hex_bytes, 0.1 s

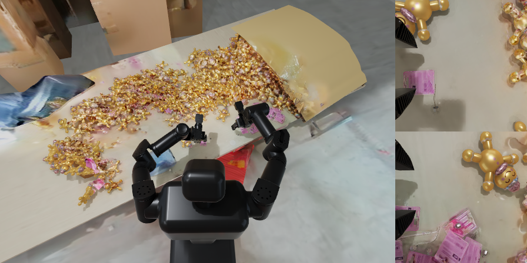R 267 1300 785, -9 96 26, 95 0 32, 57. L -4 1292 683, 3 96 29, 100 -1 -10, 58. Camera 1346, -1 87 50, 100 1 0

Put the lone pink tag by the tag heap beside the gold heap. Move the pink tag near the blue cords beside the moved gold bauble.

7F687B8047F67F580A6A48228558257EE7DB7F164D
